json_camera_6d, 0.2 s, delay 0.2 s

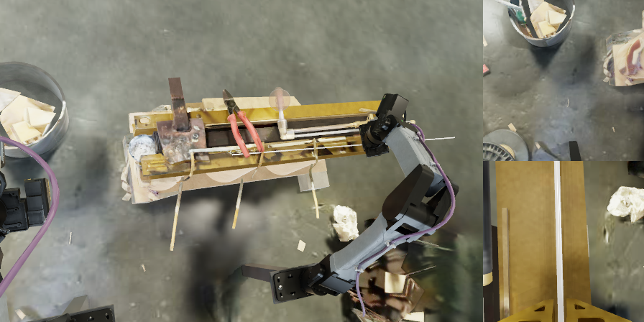R 395 -54 1173, 18 14 97, 14 98 -16, 2. L -371 46 579, -34 -27 90, 94 -8 34, 93. Camera 973, 32 -21 -93
{"right": {"position": [0.395, -0.054, 1.173], "rotation": [0.973, -0.169, -0.156, 0.143, 0.976, -0.164], "gripper": 0.002}, "left": {"position": [-0.371, 0.046, 0.579], "rotation": [0.021, -0.960, -0.279, 0.939, -0.077, 0.336], "gripper": 0.093}}

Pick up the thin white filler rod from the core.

{"right": {"position": [0.465, -0.064, 1.201], "rotation": [0.964, -0.202, -0.171, 0.173, 0.970, -0.169], "gripper": 0.000}, "left": {"position": [-0.371, 0.046, 0.579], "rotation": [0.021, -0.960, -0.279, 0.939, -0.077, 0.336], "gripper": 0.093}}
